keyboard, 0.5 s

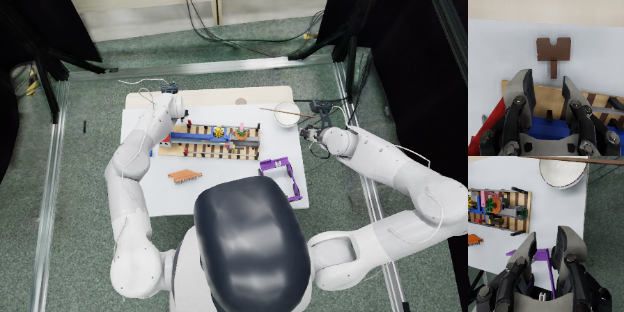R 263 1030 465, -33 78 53, 93 36 5, 22. L -240 1186 611, -4 93 35, 99 0 12, 35. Camera 1235, 0 94 34, 100 0 0

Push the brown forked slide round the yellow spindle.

L> f4 w1
